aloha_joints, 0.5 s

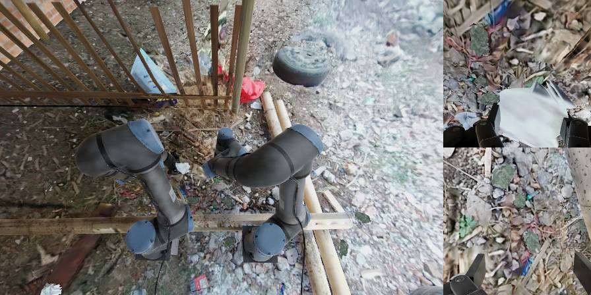R joints -53 -112 -125 -41 104 149, 385 -39 343, -27 11 -96, -87 39 29, 87. L joints -64 -116 -136 -29 68 -62, 421 195 300, 0 -42 -91, 100 0 0, 58. Camera -81 -46 1445, 50 -1 -87, 2 -100 2
[-1.115, -2.019, -2.380, -0.515, 1.187, -1.089, 0.66, -0.921, -1.954, -2.183, -0.722, 1.819, 2.606, 1.00]

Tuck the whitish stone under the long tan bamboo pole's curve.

[-1.335, -2.044, -2.394, -0.387, 1.151, -1.325, 0.19, -0.888, -2.022, -2.294, -0.130, 1.894, 2.302, 1.00]
